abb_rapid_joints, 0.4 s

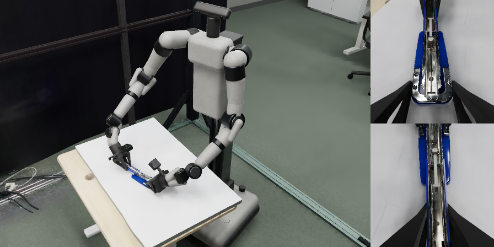R joints -7 34 -18 -72 -16 -16 -66, 462 -179 25, 1 65 -76, 100 -1 0, 23. L joints -4 12 -22 -63 -21 -17 -61, 460 -21 17, 0 -82 -57, -100 1 -1, 56. Torso joints 640. Base. Camera 1397 919 1255, -65 -51 -56, -62 78 0
T_ROB_R: MoveAbsJ [-6.6,34.3,-18.2,-71.9,-15.8,-16.2,-66.0], vmax, fine, tool0;
T_ROB_R: g_MoveTo 23.5;
T_ROB_L: MoveAbsJ [-4.5,11.7,-21.5,-62.9,-21.3,-17.2,-60.6], vmax, fine, tool0;
T_ROB_L: g_MoveTo 55.8;
Set_torso [640.0];
Set_base [0.0,0.0,0.0];

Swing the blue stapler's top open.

T_ROB_R: MoveAbsJ [-6.8,33.3,-17.8,-70.3,-16.8,-17.0,-66.1], vmax, fine, tool0;
T_ROB_R: g_MoveTo 21.5;
T_ROB_L: g_MoveTo 15.6;
Set_base [-0.1,-0.1,0.0];
